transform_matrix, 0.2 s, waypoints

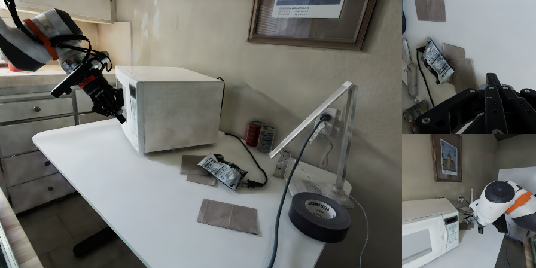R 416 124 211, 38 -50 -78, -38 68 -62, 0. Camera 64 -515 452, 71 61 -36, 67 -74 8
matrix: -0.845 -0.380 0.376 0.416 -0.530 0.684 -0.501 0.124 -0.067 -0.622 -0.780 0.211; gripper: 0.000

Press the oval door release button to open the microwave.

matrix: -0.768 -0.422 0.482 0.437 -0.633 0.614 -0.471 0.178 -0.097 -0.667 -0.739 0.158
